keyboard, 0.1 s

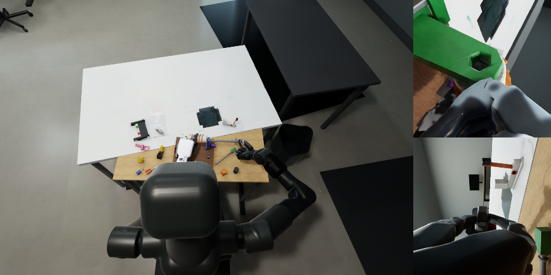R 202 1034 535, -39 2 92, 1 100 -1, 11, tips -22 110 162, -23 143 179, -27 98 112, -46 102 113, -63 103 107. L -39 1031 539, 71 41 58, 9 -86 50, 53, tips 47 101 159, 49 175 163, 42 111 102, 62 113 95, 77 117 89. Camera 1125, 1 88 47, 100 -2 0

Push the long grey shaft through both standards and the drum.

R> d2 r1 s1 j1 x11 L> x50
